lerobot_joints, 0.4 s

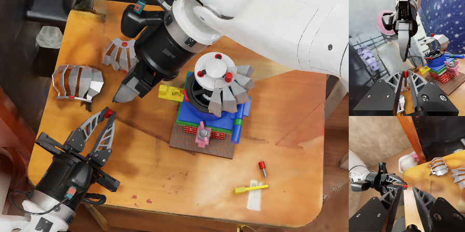R joints -11 -75 -12 -58 72 39 49, 432 90 218, -24 64 -73, 86 -22 -47, 28. L joints 29 -43 46 -95 -22 -31 70, 409 124 180, 87 -49 -1, -44 -76 -48, 11. Camera 95 19 924, 39 -1 -92, -2 -100 0
{"right_j1.pos": -11.2, "right_j2.pos": -75.0, "right_j3.pos": -12.4, "right_j4.pos": -58.2, "right_j5.pos": 71.9, "right_j6.pos": 38.7, "right_j7.pos": 48.9, "right_grip.pos": 34, "left_j1.pos": 29.3, "left_j2.pos": -43.1, "left_j3.pos": 46.0, "left_j4.pos": -94.9, "left_j5.pos": -22.0, "left_j6.pos": -31.0, "left_j7.pos": 70.2, "left_grip.pos": 13}

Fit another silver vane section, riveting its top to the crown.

{"right_j1.pos": -12.1, "right_j2.pos": -76.9, "right_j3.pos": -12.8, "right_j4.pos": -56.9, "right_j5.pos": 71.6, "right_j6.pos": 38.4, "right_j7.pos": 48.3, "right_grip.pos": 35, "left_j1.pos": 29.4, "left_j2.pos": -43.1, "left_j3.pos": 45.8, "left_j4.pos": -94.8, "left_j5.pos": -21.9, "left_j6.pos": -31.0, "left_j7.pos": 70.3, "left_grip.pos": 0}
